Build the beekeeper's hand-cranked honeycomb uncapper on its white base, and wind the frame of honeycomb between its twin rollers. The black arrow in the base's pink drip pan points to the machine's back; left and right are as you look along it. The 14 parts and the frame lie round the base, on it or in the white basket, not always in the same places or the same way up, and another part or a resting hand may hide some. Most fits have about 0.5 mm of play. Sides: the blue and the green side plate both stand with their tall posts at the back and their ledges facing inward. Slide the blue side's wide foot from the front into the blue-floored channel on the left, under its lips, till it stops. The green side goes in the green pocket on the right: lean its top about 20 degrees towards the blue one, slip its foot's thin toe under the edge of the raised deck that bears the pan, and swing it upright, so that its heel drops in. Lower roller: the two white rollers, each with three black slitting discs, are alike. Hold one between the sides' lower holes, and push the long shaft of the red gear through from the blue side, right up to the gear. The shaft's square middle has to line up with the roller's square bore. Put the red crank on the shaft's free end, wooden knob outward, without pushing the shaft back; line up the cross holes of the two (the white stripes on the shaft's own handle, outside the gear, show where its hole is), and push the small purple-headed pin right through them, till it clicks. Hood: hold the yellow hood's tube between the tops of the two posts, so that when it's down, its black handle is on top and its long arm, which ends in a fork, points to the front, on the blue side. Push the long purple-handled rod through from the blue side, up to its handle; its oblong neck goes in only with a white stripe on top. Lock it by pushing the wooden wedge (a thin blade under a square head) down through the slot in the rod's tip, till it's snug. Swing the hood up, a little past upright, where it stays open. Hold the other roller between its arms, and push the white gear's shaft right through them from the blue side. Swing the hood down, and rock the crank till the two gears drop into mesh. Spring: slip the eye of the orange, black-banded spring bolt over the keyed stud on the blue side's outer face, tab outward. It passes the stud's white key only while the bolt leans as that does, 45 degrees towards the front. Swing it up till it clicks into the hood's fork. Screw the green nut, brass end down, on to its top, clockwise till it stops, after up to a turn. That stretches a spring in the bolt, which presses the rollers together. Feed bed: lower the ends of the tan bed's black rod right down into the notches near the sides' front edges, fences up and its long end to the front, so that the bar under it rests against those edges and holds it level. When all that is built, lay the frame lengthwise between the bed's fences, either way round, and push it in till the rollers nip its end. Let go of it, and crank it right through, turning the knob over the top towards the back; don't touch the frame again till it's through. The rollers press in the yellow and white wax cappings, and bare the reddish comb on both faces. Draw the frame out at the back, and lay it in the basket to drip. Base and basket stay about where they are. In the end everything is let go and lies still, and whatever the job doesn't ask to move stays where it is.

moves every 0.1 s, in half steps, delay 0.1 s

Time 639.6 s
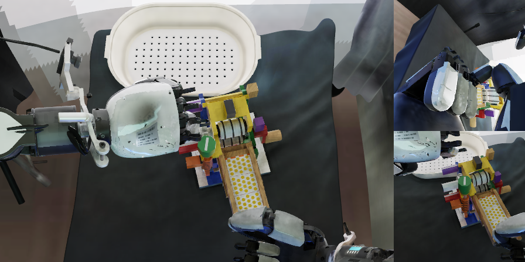C568 R511662278424478561535407510001 L482654317523597498597477510051

R490514485485514510500 L438520499494494515500
R488516485483516510500 L427526498492494517500
R488510485489510507500 L446516502493494511500
R493512487490510505500 L446514500493494511500
R499516490487516505500 L437518495491492513500
